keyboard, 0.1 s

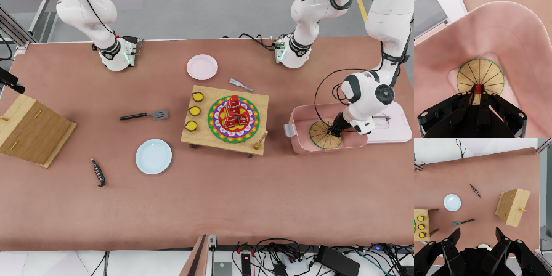R -614 532 353, 3 100 0, -99 3 12, 89. L 599 985 390, 1 100 0, -38 1 -93, 17. Camera 1046, -2 94 34, 100 2 0

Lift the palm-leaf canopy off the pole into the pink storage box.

L> r1 w1 z25
